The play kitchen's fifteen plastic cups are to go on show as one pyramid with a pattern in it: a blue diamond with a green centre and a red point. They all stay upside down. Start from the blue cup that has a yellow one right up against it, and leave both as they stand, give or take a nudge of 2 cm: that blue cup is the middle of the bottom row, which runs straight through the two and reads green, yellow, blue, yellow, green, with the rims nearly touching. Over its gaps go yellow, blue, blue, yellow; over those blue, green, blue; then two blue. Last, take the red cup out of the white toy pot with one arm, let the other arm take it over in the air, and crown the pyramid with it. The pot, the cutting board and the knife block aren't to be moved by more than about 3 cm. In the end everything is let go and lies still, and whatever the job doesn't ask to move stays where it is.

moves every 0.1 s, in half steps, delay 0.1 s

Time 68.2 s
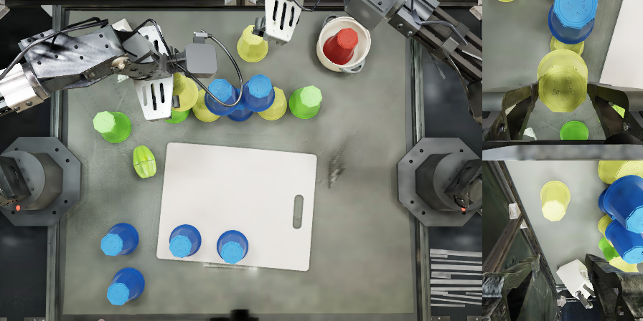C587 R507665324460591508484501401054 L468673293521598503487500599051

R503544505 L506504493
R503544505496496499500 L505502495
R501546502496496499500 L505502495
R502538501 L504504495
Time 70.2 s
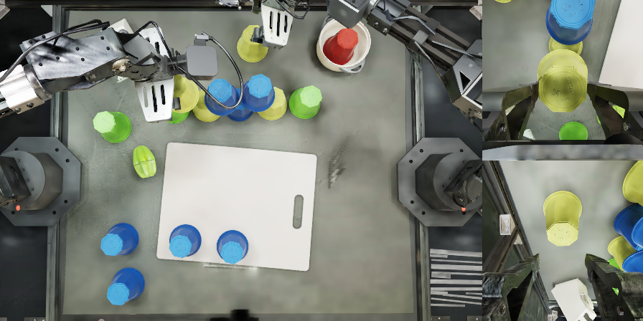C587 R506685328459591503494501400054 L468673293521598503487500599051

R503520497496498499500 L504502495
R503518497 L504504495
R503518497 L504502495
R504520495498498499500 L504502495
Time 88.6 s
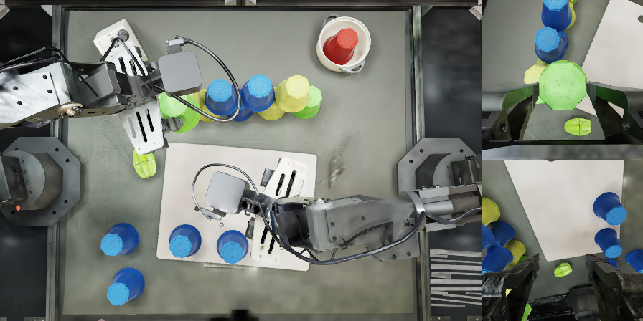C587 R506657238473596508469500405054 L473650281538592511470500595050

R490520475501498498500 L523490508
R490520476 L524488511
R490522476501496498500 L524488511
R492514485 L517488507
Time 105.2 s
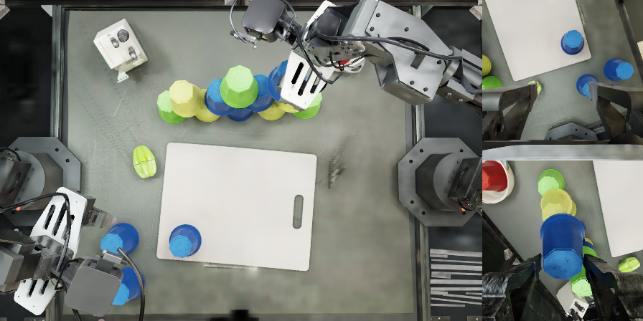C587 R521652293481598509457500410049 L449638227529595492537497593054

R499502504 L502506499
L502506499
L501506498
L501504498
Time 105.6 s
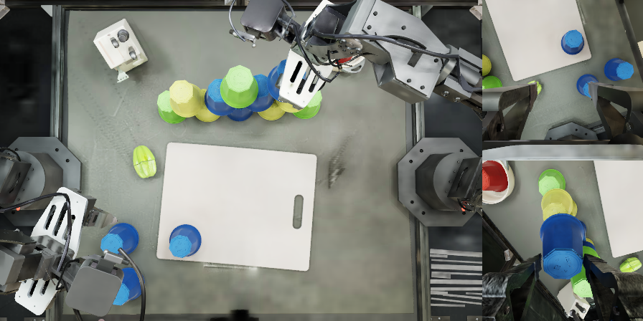C587 R521652294481598509457500410049 L449638227529595492537497593054

hold
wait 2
L503514488499506502500
L509542461501514502500
L509582422501526504500
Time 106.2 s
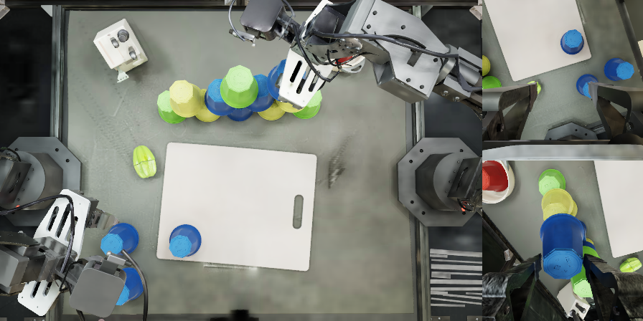C587 R521652294482598509457500410049 L450641225528596492539497592054

L500622386500540506500
L480650368502546509500
L456664366502548509500
L434662378502548507500
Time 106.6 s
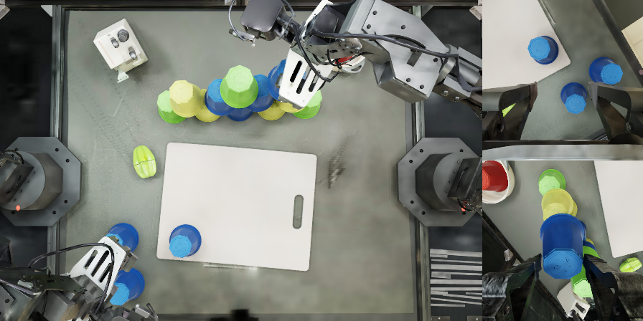C587 R521652294482598509457500410049 L448666203520597487562498579054

L421648402500542506500
L427618432501534504500
L448578463501522502500
L473536484499512502500
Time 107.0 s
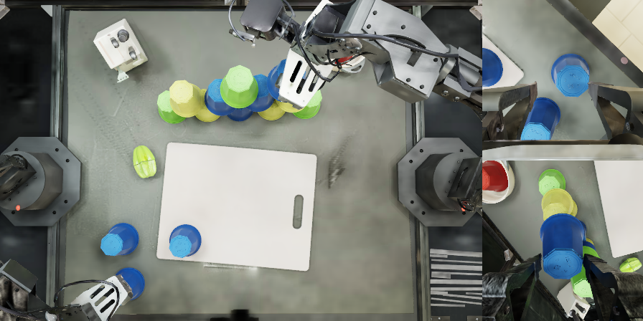C587 R521652294482598509457500410049 L435688188514598484578499563054

L492512498
hold
hold
hold
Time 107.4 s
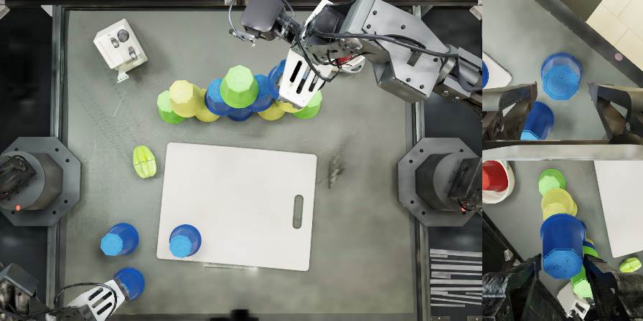C587 R521652294482598509457500410049 L434690188513598483579500561054

hold
hold
hold
hold
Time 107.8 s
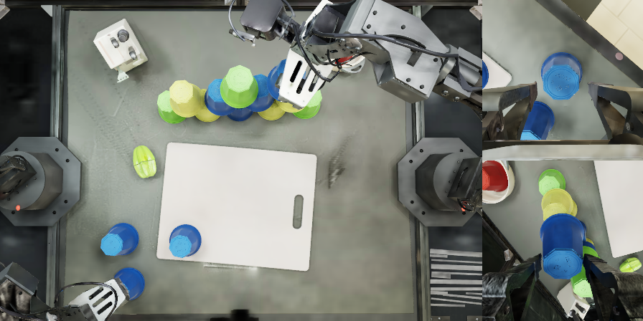C587 R521652294482598509457500410049 L434690188513598483579500561054

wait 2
R498510499 L500510500
R497518497 L498520501501498498500
R497526497 L497528503
R497530495 L496534501
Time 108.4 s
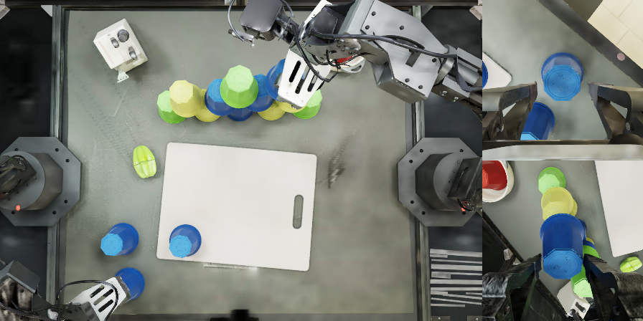C587 R520653294481598509457500410049 L434692188514598483579500562054

R498530493500500500490 L498534499
R496532493 L498534499
R496528493 L498530499
R498524493 L496526499
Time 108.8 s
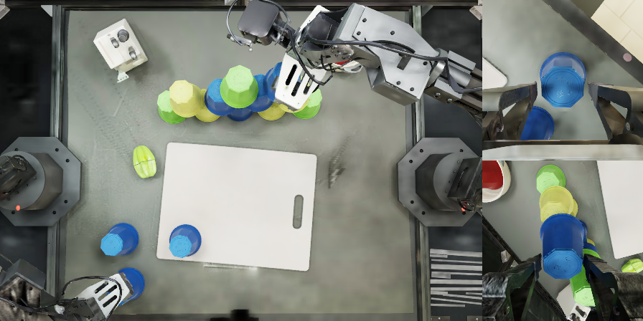C587 R519658295480598510457500410049 L434698188514598483579500562054

R500520492 L496520499
R500518492 L496514499
R502514492 L496510499
R502514492 L498506499
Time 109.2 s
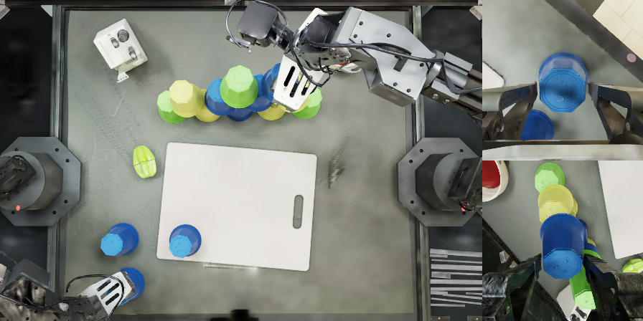C587 R519659295479597510457500410049 L434700188514598483579500562054

R503514490498498499514 L498504499501500502483
R503512490498498499506 L496504499501500502483
R502512492 L496504499502500501487
R502506494 L498502499502500501487
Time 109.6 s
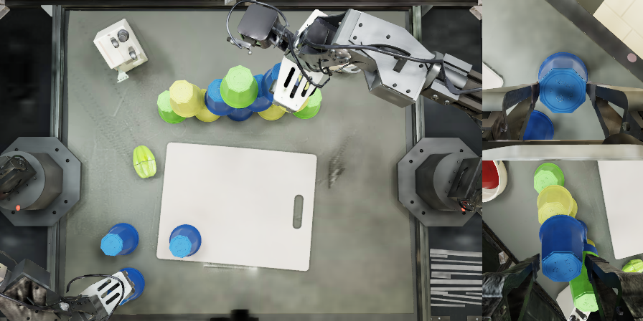C587 R519660294479597509457499410054 L434700188514598483579500562050

R502506492 L498504499501500502487
R502506492 L496504499
R502494494 L496490499
R502482494 L498480499
R500450494 L499448498
R497424495 L502420494
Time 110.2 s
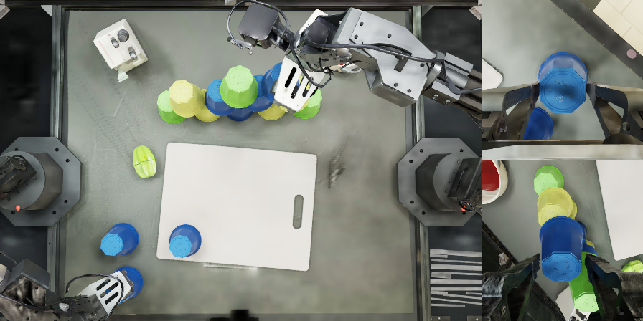C587 R520657294480598509457499410054 L434698189512598485578500562050

R497418481 L496396513499494498490
R499422466501496502500 L490384535497490497490
R497424429503494505500 L485378554497488497490
R495422397503494505500 L484378566499484498490
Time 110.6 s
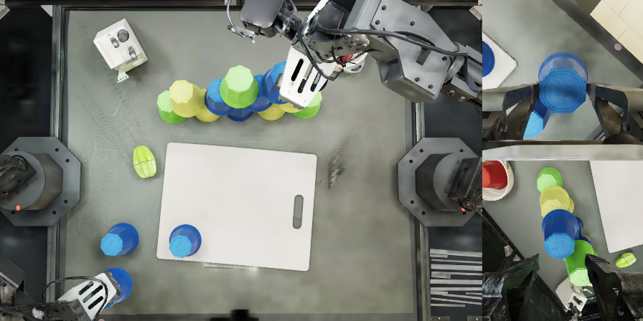C587 R520644290480598509457499410054 L431680195513598485576500565050

R492412378504494507500 L482380572499484498490
R491412375504494507500 L484380572499484498490
R485414380504494507500 L486382573498484499490
R483414381502494507500 L488382573500484500490
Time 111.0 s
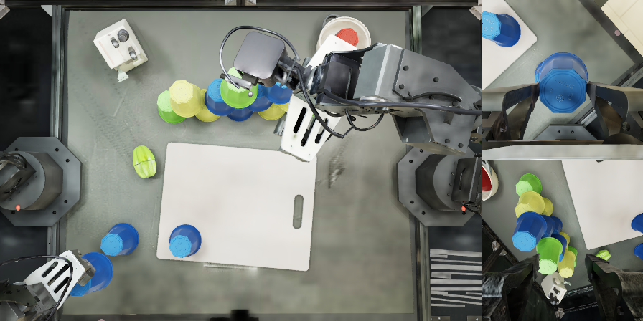C587 R517630269477597509460499408054 L428659208515598485569500572050

R472422384503494505500 L492382573500486500490
R463426386503494505500 L494382575500486500490
R469456417503496505500 L496424559500490500490
R480486445 L498464545500492500490
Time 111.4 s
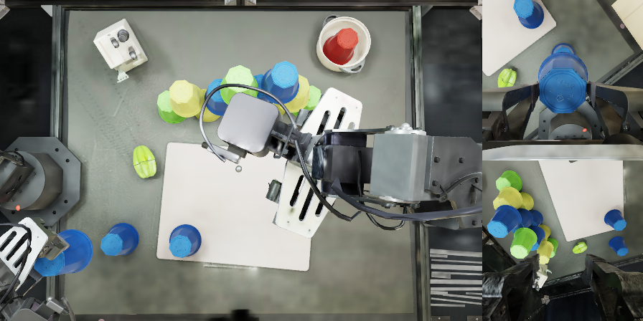C587 R512618250474596509463499407054 L426641221516598487563500578050

R484502467 L499488533
R485508471 L502494532500496500490
R485508465501498502500 L504498532500494500490
R487506463 L502500530
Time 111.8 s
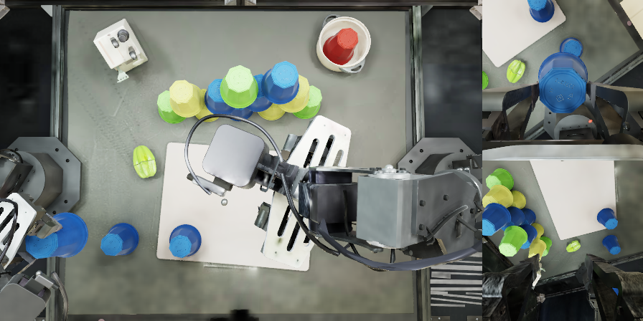C587 R509619246473596510463499407054 L426639228518598487561499579050

R484510469 L502504530501496502490
R483516470 L502506530501496502490
R483518470 L504506530
R485518471501498502500 L506506531501494504490
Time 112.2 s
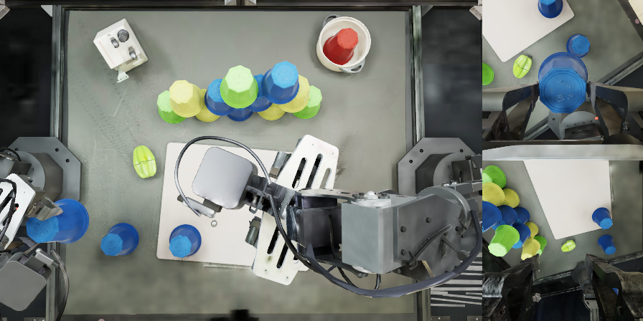C587 R506621242472595510463498407054 L427639233519597488559499580050

R486524469 L506506531501494504490
R487522472 L505506528
R487524473502498501500 L505506528499496502490
R487526473 L506506531
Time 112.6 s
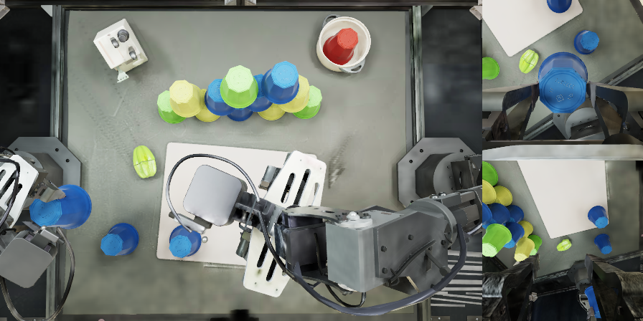C587 R503624238471595510464498407054 L427640239519598489557499582050

R486528475 L508506531499494504490
R486528475502496501500 L510506530499494504490
R486528475 L510508530499494504490
R486526475 L511506528
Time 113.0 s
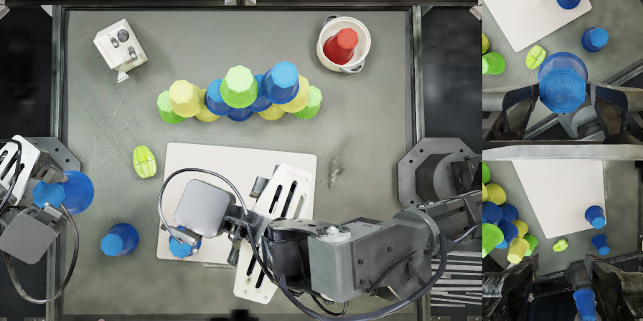C587 R500628235470595509465498406054 L428640245519597489555498584050

R486528475 L513508527499496504490
R488530476 L515510527
R487530478 L517508528499496504490
R488530476502498501500 L519508528499494504490
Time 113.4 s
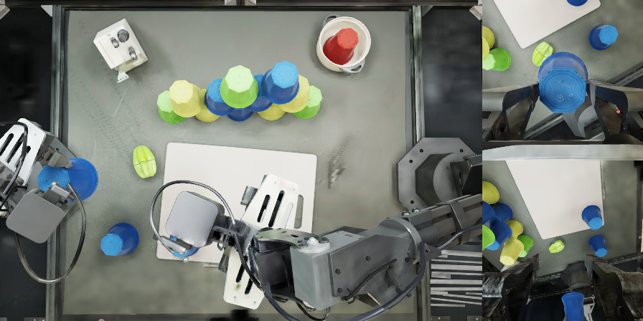C587 R497633232470595509465498406054 L430641251519598490553499585050

R487530478 L519506528499494502490
R489528478 L520504526
R489528480501498502500 L522502527500496500490
R489528480 L524502525
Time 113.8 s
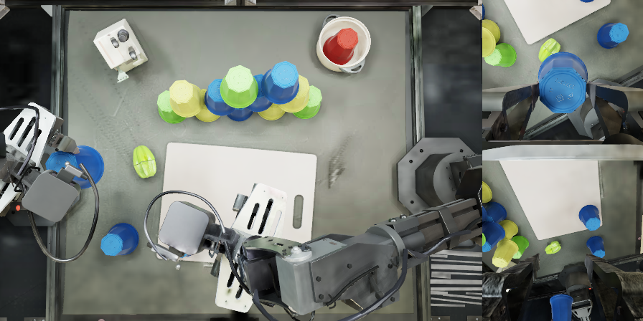C587 R495637230469595509466498406054 L432643256518598491551499586050

R489530480 L524500525498496499490
R487530478 L524502527498494499490
R487530478502498501500 L526502528
R489528478 L526500526
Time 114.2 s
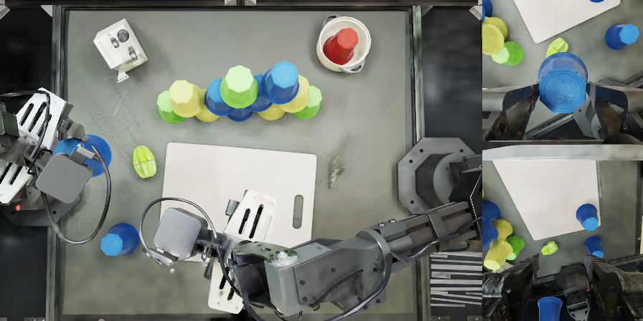C587 R492642228468594509466498406054 L435644261518598491548499588050

R489528478 L526502526498496499490
R491530481502498501500 L527502524
R489530480 L529502524500496500490
R489530480501496502500 L529502524500496500490
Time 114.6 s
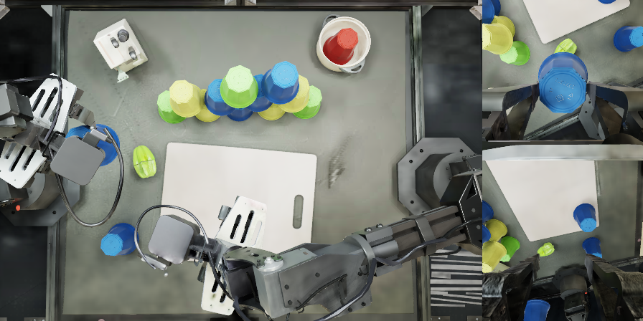C587 R489647226468594509467498406054 L438644265518598491546499589050

R489530480 L529502524498496499490
R490528483 L526500526
R491528481 L529502524498496499490
R491530481504498501500 L532502521500496500490
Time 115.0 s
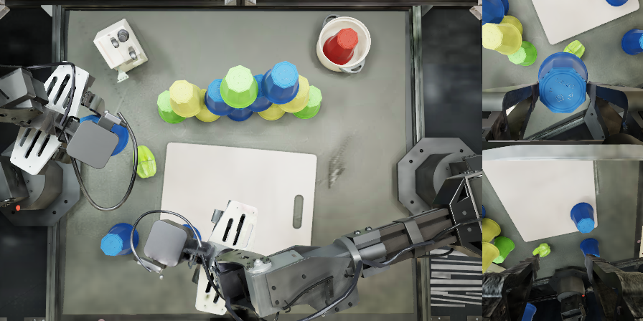C587 R486652224467594509468498405054 L442645270518598491544500590050

R491528481 L532502521500496500490
R489528480 L532502521500496500490
R488530482 L530500525501494498490
R491528481 L529500523
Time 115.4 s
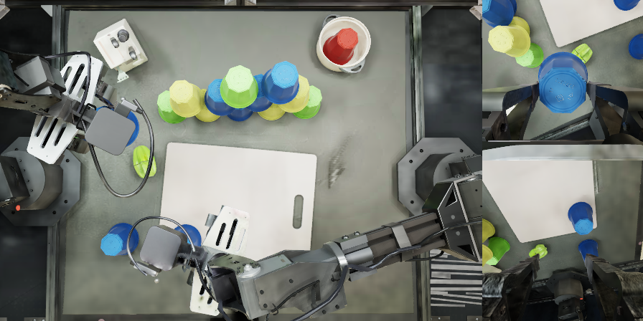C587 R483657222467594510468499405054 L446647273518598492542500591050

R490526485501498502500 L532502521498496499490
R490528483 L532502521
R490528483 L533502522501496498490
R490530483501498502500 L534502520501496498490
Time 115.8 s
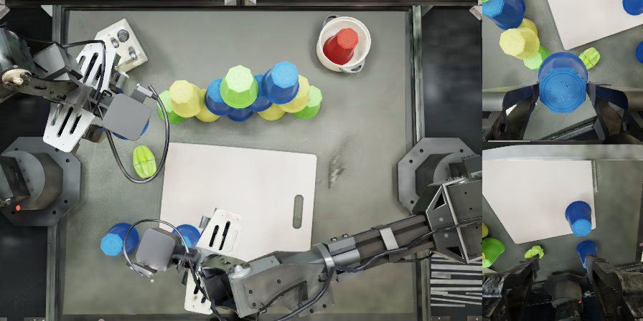C587 R481662221466593510469499405054 L451648277518598492540500592050

R491528481 L534502520501496498490
R493526481 L532500519500494500490
R493526481502496501500 L532500521501494498490
R490528483 L532500519
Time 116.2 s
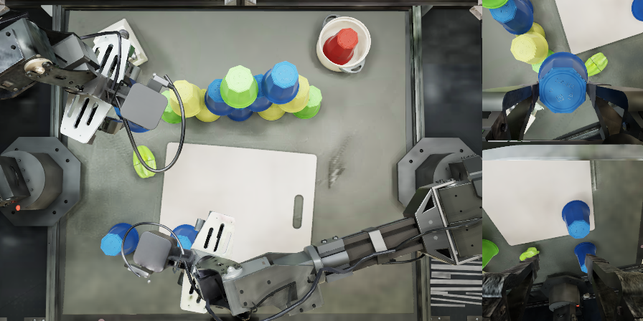C587 R478667219465593510469499405054 L455649281518598493538500592050

R490528485 L534500520499494498490
R488524482503496505500 L535502518498494499490
R488522482501498504500 L535502518498494499490
R491520481 L533502515
